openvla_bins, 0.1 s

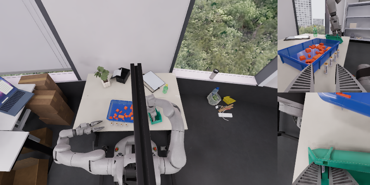R 158 297 1442, 18 72 67, -29 -61 74, 17. L -366 317 1332, 87 -17 47, 42 75 -51, 59. Camera 1378, 2 -57 -82

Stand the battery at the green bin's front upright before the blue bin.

127 126 129 130 128 128 37 128 128 128 128 128 128 126
